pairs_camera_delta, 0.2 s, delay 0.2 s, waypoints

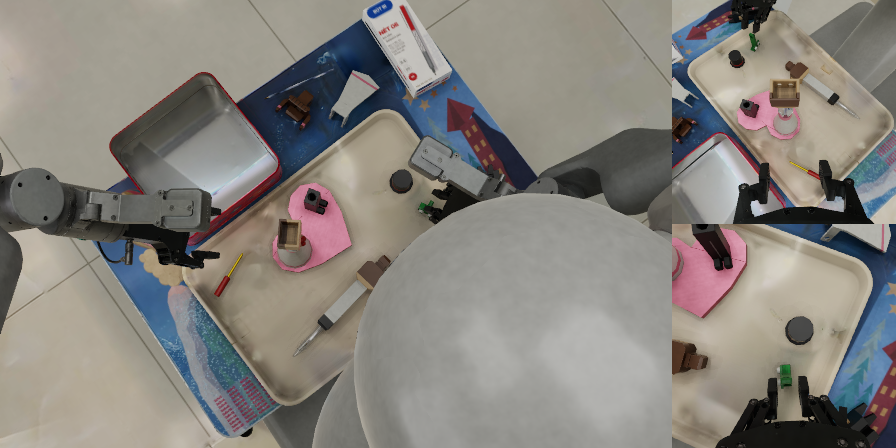R 146 -30 1193, -44 -8 89, 46 -88 15, 20. L -161 11 1041, 64 13 76, -1 99 -16, 48. Camera 1241, 0 -16 -99

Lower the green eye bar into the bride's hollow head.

R: position x=-6 y=+1 z=+18 rotation rx=+0.2 ry=-0.1 rz=-0.3 grip=+1 | L: position x=+0 y=+0 z=+0 rotation rx=+0.0 ry=+0.1 rz=-0.2 grip=+1
